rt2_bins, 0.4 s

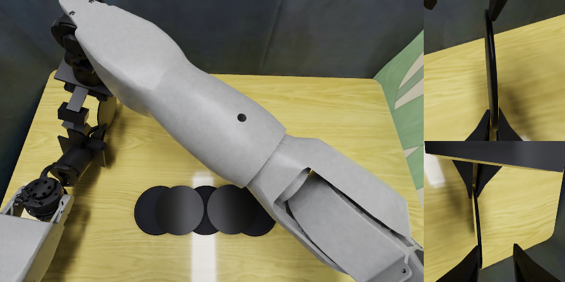R 568 169 130, 7 42 -91, 11 90 42, 33. L 530 182 38, 91 -19 -36, -27 -94 -20, 6. Camera 274 -106 547, 40 0 -92, 0 -100 0

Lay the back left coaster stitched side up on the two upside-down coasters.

0 124 119 140 128 128 128 163 128 130 129 128 128 129 255
